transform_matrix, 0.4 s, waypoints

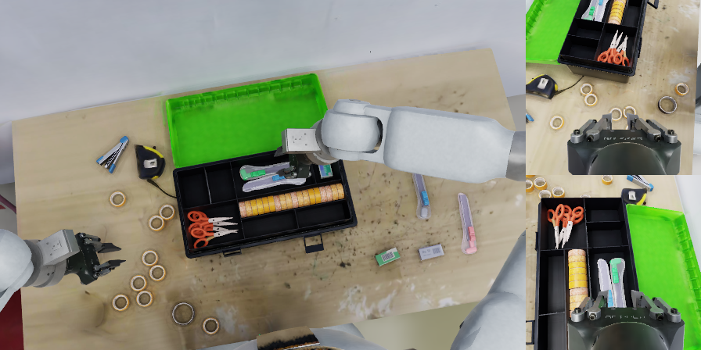R 438 -71 152, 16 36 -92, 99 -12 13, 35. L 307 273 177, 10 -44 -89, -98 -20 0, 23. Camera 95 28 1340, 26 -5 -96, -19 -98 0
right matrix: 0.062 0.985 0.160 0.438 0.924 -0.117 0.364 -0.071 0.377 0.126 -0.918 0.152; gripper: 0.035
left matrix: 0.178 -0.979 0.095 0.307 -0.873 -0.202 -0.445 0.273 0.455 -0.004 -0.891 0.177; gripper: 0.023

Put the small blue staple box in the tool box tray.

right matrix: 0.507 0.829 0.236 0.346 0.807 -0.553 0.209 -0.183 0.304 0.084 -0.949 0.153
left matrix: 0.179 -0.979 0.095 0.307 -0.872 -0.203 -0.446 0.273 0.456 -0.003 -0.890 0.177; gripper: 0.022
